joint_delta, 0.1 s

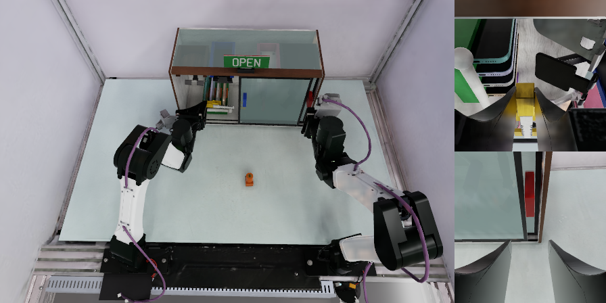R joints 15 78 37 31 17 4, 413 -243 191, 98 -4 -17, -4 -100 0, 37. L joints -21 129 55 73 -15 -90, 528 120 107, 100 -9 -1, 1 0 100, 18. Camera -169 6 955, 51 2 -86, 2 -100 -2

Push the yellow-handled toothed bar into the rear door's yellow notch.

R500500500500500500499 L490505510495489501488
